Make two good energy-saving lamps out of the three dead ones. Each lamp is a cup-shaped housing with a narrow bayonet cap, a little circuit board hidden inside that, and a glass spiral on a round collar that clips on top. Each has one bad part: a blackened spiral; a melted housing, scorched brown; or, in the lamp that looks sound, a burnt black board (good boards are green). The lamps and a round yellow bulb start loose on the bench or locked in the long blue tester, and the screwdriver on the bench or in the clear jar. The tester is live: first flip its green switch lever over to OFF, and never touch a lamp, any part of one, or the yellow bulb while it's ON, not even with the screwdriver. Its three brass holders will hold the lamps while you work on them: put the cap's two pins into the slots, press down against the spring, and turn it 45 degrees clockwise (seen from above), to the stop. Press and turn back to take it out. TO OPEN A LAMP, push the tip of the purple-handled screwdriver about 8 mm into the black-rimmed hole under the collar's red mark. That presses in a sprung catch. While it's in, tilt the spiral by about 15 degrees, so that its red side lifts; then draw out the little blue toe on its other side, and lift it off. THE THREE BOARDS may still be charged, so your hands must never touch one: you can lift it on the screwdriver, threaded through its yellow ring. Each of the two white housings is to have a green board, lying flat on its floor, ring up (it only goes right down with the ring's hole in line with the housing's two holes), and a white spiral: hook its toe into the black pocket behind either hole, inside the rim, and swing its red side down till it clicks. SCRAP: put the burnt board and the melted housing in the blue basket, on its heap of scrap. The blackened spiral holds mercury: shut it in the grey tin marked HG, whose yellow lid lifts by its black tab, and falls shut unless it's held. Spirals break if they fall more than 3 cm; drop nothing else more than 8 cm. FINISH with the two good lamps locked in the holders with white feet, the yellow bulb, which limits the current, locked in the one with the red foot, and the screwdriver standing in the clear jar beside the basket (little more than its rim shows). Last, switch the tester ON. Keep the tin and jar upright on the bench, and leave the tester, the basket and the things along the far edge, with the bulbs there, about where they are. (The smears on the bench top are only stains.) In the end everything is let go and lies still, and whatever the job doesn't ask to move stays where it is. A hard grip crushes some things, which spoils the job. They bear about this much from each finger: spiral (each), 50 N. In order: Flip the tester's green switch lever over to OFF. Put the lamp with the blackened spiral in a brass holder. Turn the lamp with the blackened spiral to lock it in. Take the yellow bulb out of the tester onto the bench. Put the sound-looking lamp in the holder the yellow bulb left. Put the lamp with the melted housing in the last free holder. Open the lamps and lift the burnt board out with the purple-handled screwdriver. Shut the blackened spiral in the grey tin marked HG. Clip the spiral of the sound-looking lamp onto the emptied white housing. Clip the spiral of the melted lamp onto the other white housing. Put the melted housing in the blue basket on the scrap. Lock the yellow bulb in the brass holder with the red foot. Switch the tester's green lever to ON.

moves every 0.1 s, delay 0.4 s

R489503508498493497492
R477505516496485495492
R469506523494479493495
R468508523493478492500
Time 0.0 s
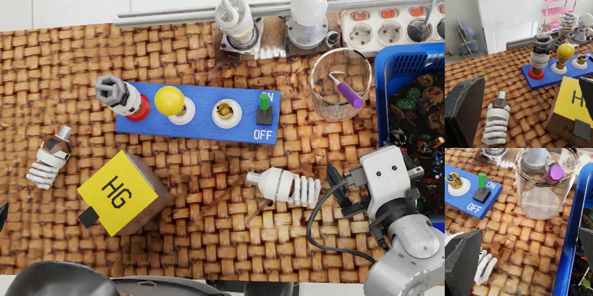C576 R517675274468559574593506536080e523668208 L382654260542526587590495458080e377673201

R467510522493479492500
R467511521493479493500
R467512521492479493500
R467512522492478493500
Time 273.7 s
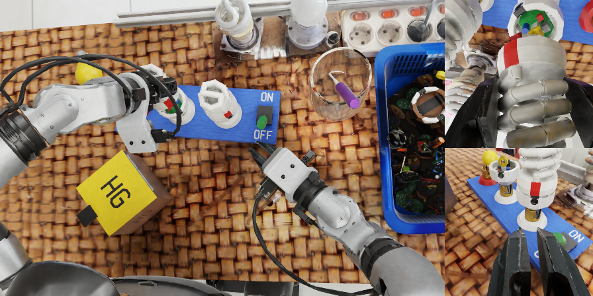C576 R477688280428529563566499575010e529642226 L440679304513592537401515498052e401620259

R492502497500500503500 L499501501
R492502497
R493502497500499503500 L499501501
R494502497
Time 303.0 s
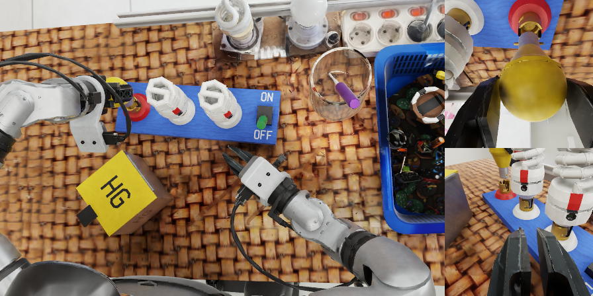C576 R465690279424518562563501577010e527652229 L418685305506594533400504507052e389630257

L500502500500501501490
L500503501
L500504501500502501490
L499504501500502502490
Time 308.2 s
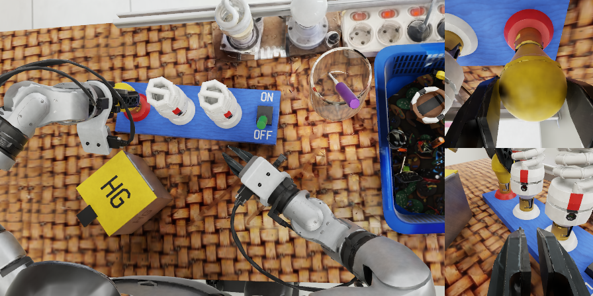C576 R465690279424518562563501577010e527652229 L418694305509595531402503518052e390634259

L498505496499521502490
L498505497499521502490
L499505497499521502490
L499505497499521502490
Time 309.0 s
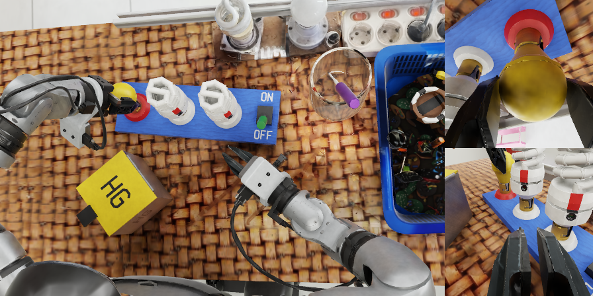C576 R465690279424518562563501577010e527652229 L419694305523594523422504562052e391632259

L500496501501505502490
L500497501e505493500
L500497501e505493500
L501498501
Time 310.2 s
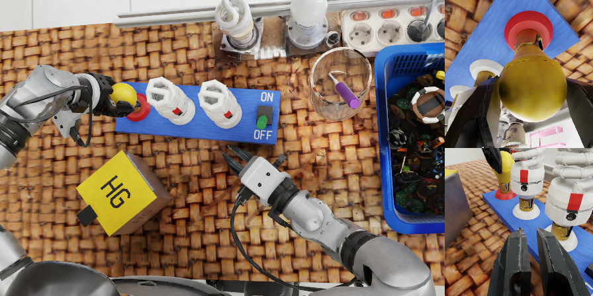C576 R465690279424518562563501577010e527652229 L419694304527595517441503580052e392630259

R511507502495514497500 L501498501500500499518
R509506501496512497500 L498501501500499500513
R507505500496509497500 L495504499
R506505500497508497500 L496504499
R505505500497507497500 L495497498
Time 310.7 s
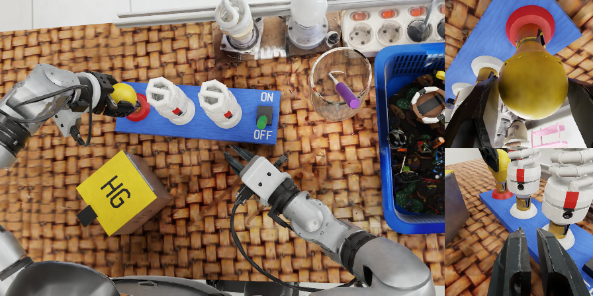C576 R467691279427519566567502574010e527652229 L420693305528594517442503581061e393630259

R504504499497506498500 L494490498
R504504499498505498500 L494486497
R504504499498504498500 L496485495e501485495
R503503499498503498500 L497488495e502486495
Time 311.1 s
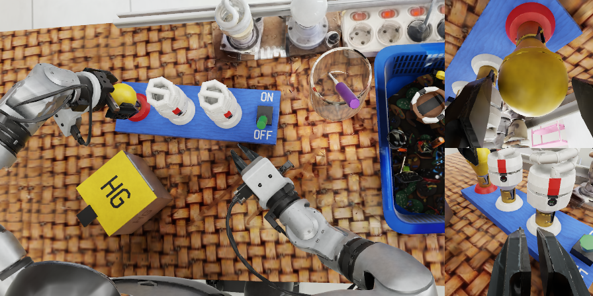C576 R469692280437524574576503565010e527652228 L420693305529594517441503581068e393629259

R503503499498504499500 L495491494
R505504499497506498500 L493493493498499500500
R506505500497508498500 L491489494499498499500
R505505500497507498500 L490488494
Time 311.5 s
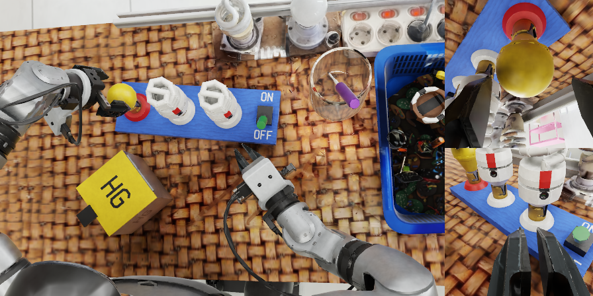C576 R471693280442527577580503560010e528652228 L418687305527594519441501581068e392626257

R506505500497508498500 L490489494499498500500
R504504499497506499500 L491491495
R503504499497506499500 L489494494500497500500
R503503500497506499500 L487495494500496499500
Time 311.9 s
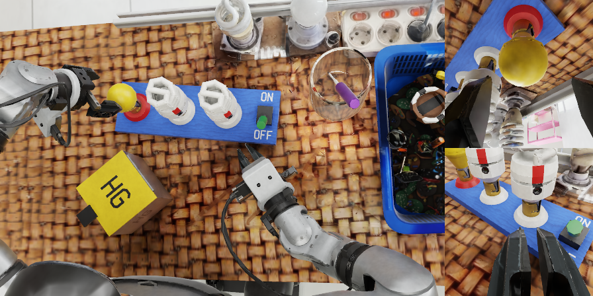C576 R472694280448530580584502554010e528652228 L415683304528594519439502579068e391623255

R503503500497506499500 L485496493500496499500
R504503500497506499500 L486496494500496499500
R503503500497505499500 L485496494500496500500
R503503500497505499500 L485496494500496500500
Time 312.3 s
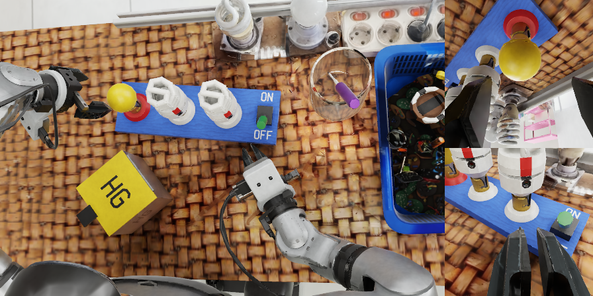C576 R474695280454532583588501548010e528652227 L413680303528594520438502578068e389621253

R503503500498505499500 L486497494500496500500
R502501500499504500500 L489498495
R501501500499504500500 L491498495500498500500
R501502500498504500500 L491498495500498500500
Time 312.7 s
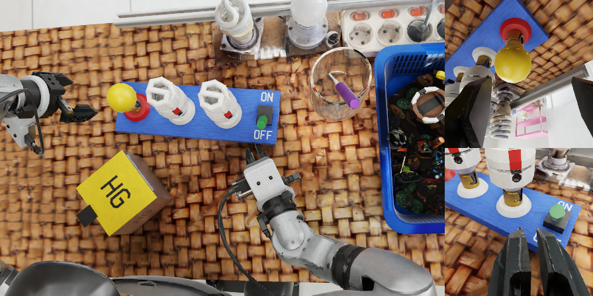C576 R476697281461536585591501542010e527652228 L407677301529593522433503574068e385620249

R501502500498504500500 L491498495
R502502500498503499500 L492499496499498500500
R501501500499503499500 L493499496
L494499496499498500500
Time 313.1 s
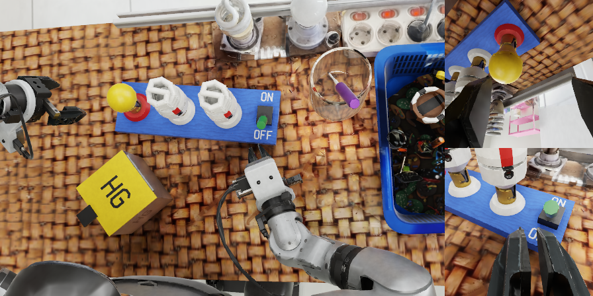C576 R477697281467538586593501536010e527653228 L402675299528593525429502570068e382620246

R500500500499502500500 L494499497
L495500497500499500500
R500500500499502500500 L495500497
L496500497500499500500
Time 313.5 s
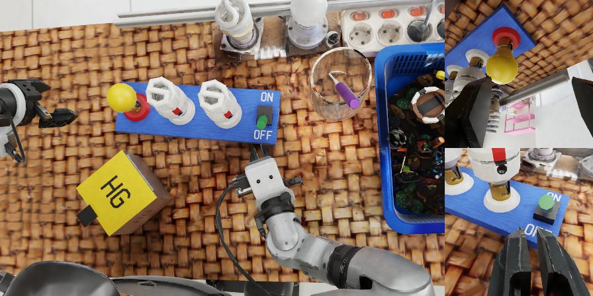C576 R478698281471540587595500532010e527653228 L399674298528592526427502568068e380620244

R500499501500502500500 L496500497
R499499501 L497500497499499500500
R499500500499502500500 L496500497
R499500500 L497500497499499500500
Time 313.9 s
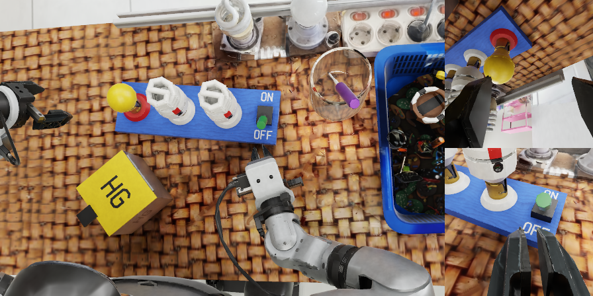C576 R478699281473541587596500529010e527654228 L397673298528592528425502567068e379620242

L496500498
R499499501500501500500 L496500498500499500500
L496500498
R500499501500502500500 L496500498500499500500
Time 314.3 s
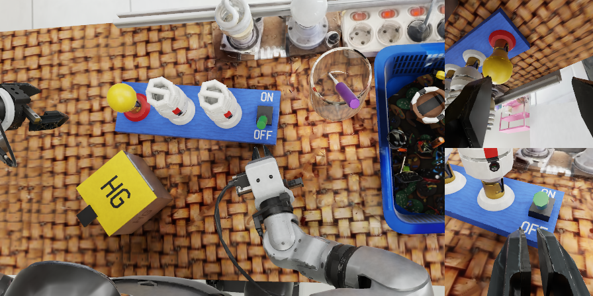C576 R479699281476542587596500527010e527654228 L396673297527592528424503565068e379620242

R501500501 L497501497
L499501497
L500501498
L501501499
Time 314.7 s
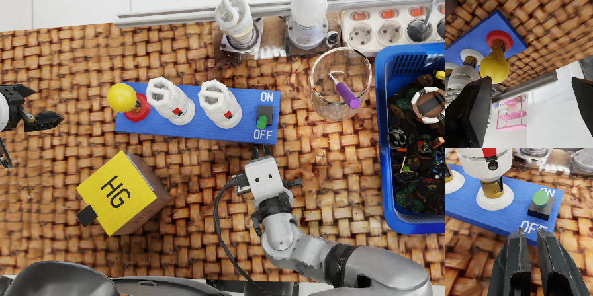C576 R479699281477542588597500526010e527654229 L394672297527592529423502564068e378621240

L501502499
hold
hold
hold
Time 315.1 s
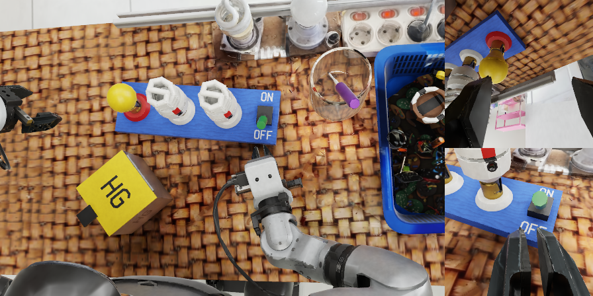C576 R479699281477542588597500525010e527655229 L393672296527592530423502563068e377621240

hold
hold
hold
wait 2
R501502512
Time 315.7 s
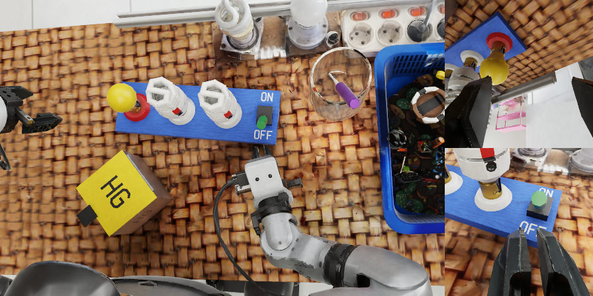C576 R479699281478542588597500525010e527655229 L393672296527592529423503563068e377621240

R503505524
R504505529
R505503527
R505501525
R503500525
R503498526
R503496527
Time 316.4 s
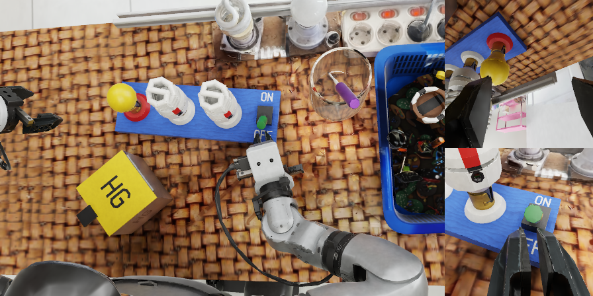C576 R480700288478542588597500524010e525656232 L393672296527592529423503564068e378621240

R503496519
R502496511
R501496505
R501496505
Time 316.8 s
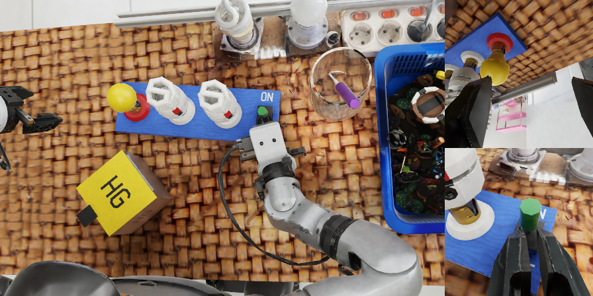C576 R481702296478544587597500524010e524656235 L393672296527592529423503564068e378621240

R499486493
R498477481
R495473470
R493479468
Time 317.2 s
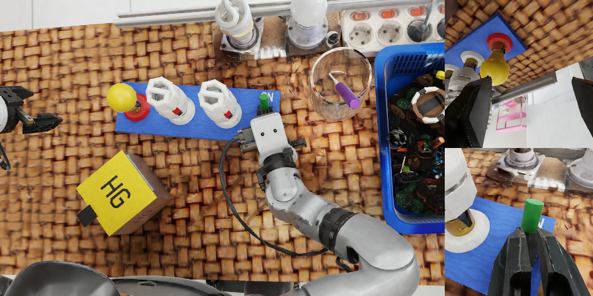C576 R481702298478544587597500525010e524655235 L393672296527592529423503564068e378621240

R493484472
R494489476
R495492479
R496495482
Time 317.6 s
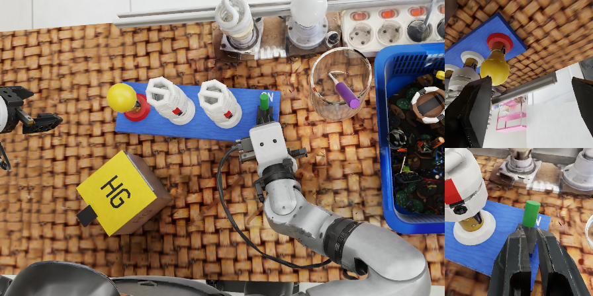C576 R482696293479544588597500523010e526652233 L393672296527592529423503564068e378621240

R497496486
R498497488
R498497489
R498498489
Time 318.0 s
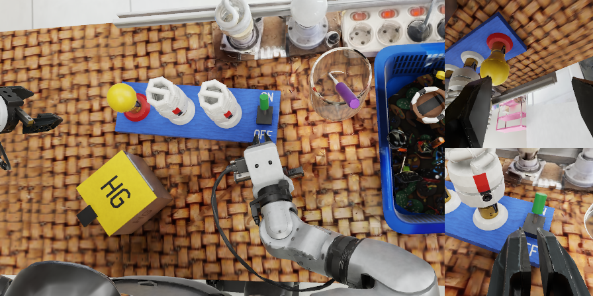C576 R480692285479543588597500524010e527649230 L393672296527592529423503564068e378621240

R498498489
R499499489
R500499492
R499499495
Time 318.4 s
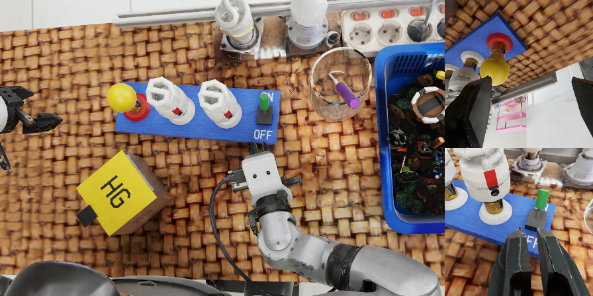C576 R479691281478543588597500524010e528649228 L393672296527592529423503564068e378621240

R499500497
R499500497
R499500497
R499501497
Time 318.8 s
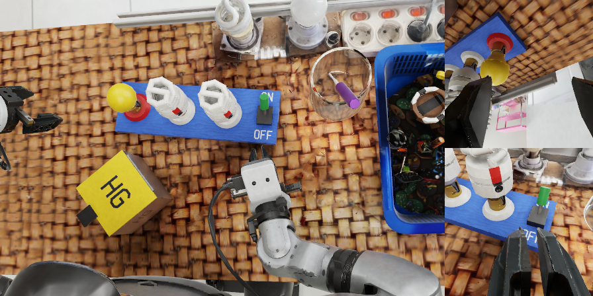C576 R479690279478542588597500524010e528649227 L393672296527592529423503564068e378621240

R500501497
R500501498
hold
hold
hold
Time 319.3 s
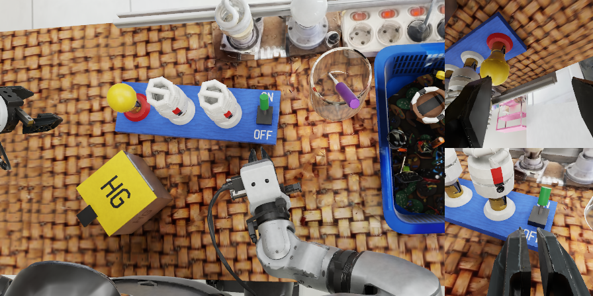C576 R479690279478542588597500524010e528649227 L393672296527592529423503564068e378621240

R503489487499500500540
R507477474499500500540
R505480477500500500540
R497488489501499502524
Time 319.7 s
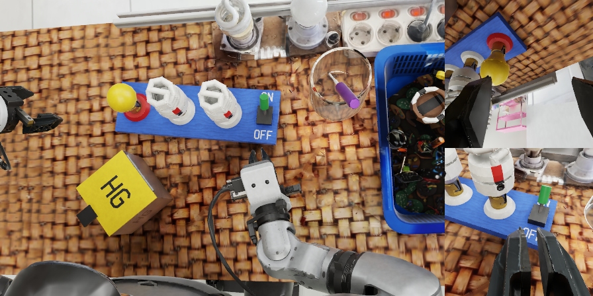C576 R479690278478543588597500524010e528649227 L393672296527592529423503564068e378621240

R495497498501499502512
R498500499
hold
hold
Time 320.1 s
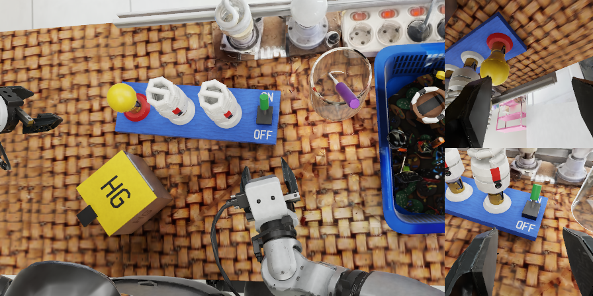C576 R481685272479543588597498524057e530641222 L393672296527592529423503564068e378621240

hold
hold
hold
hold
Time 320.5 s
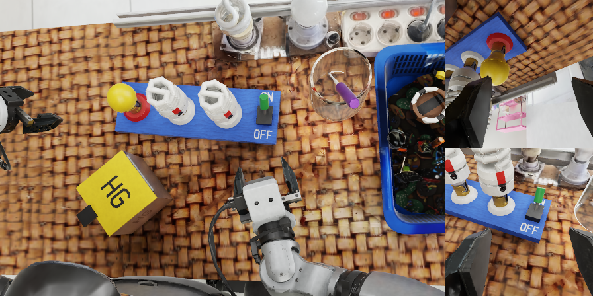C576 R481684272478542588597499524064e530642222 L393672296527592529423503564068e378621240

hold
hold
hold
hold
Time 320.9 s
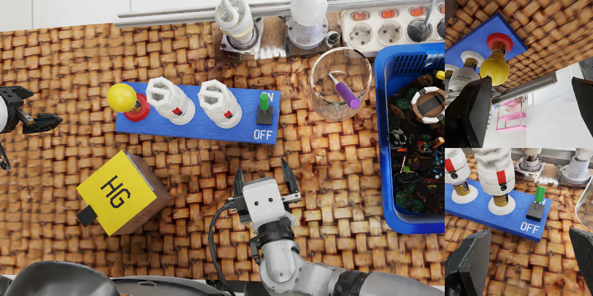C576 R481685272478543588597500524064e530642222 L393672296527592529423503564068e378621240

hold
hold
hold
hold
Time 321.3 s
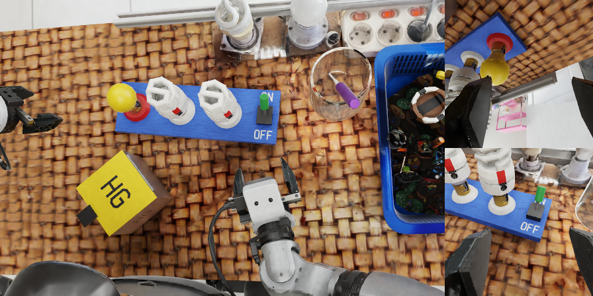C576 R481685272478543588597500524064e530642222 L393672296527592529423503564068e378621240

hold
hold
hold
hold
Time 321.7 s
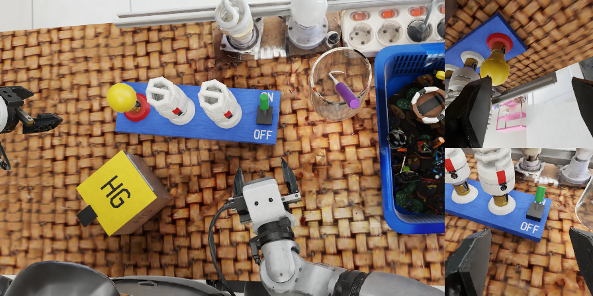C576 R481685272478543588597500524064e530642222 L393672296527592529423503564068e378621240

done
